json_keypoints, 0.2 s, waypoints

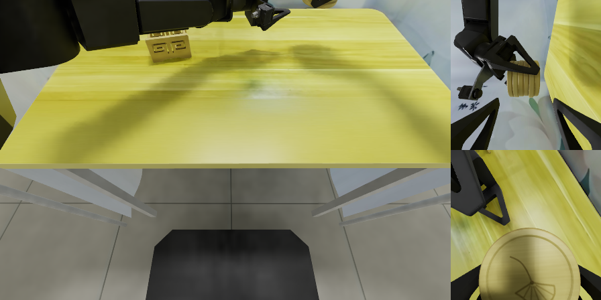R 726 -192 128, 24 44 -87, 88 -47 0, 76. L 715 -118 138, 21 -98 0, 0 0 -100, 79. Base. Camera 217 25 310, 49 0 -87, 0 -100 0
{"right": {"points": [697.4, -244.6, 232.0, 683.1, -169.6, 127.7, 768.0, -215.2, 127.8]}, "left": {"points": [689.4, -0.3, 137.8, 714.9, -117.4, 88.2, 714.8, -117.6, 187.0]}, "base": [0.0, 0.0, 0.000]}

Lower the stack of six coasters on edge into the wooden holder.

{"right": {"points": [697.4, -244.8, 232.0, 688.9, -172.8, 127.7, 762.4, -212.3, 127.8]}, "left": {"points": [688.3, -9.6, 138.6, 712.8, -127.1, 88.6, 712.6, -127.2, 188.3]}}
